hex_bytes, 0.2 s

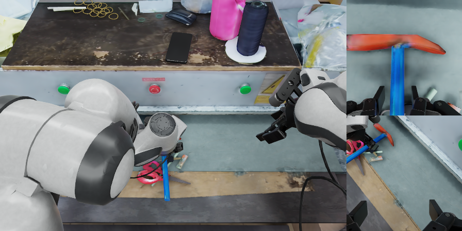R 267 641 432, -36 89 28, 62 0 78, 88. L -38 913 497, -2 96 28, 100 0 9, 43. Camera 933, 0 80 59, 100 0 0

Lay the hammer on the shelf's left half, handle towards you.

8008008008008008000008038057FD80080080091C
